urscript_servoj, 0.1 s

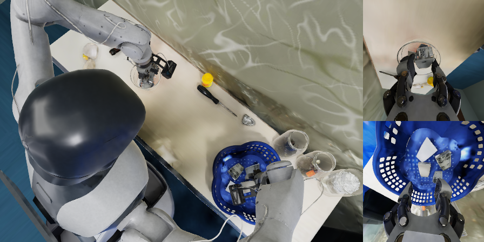R joints 67 -49 -88 -102 -107 -33 -46, 359 -377 108, -8 5 -100, 50 87 0, 57. L joints -48 -46 57 -111 -9 -15 -50, 369 238 98, 3 -6 -100, -90 -43 0, 38. Camera 125 -229 1137, 19 21 -96, 73 -68 0
servoj([1.1662, -0.8637, -1.5417, -1.7858, -1.8731, -0.5757, -0.7946]) # right
rq_move(135) # right
servoj([-0.8392, -0.7953, 1.0003, -1.9434, -0.1634, -0.2642, -0.8706]) # left
rq_move(175) # left

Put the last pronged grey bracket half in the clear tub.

rq_move(134) # right
servoj([-0.8393, -0.7877, 1.0064, -1.9279, -0.1582, -0.2820, -0.8719]) # left
rq_move(255) # left
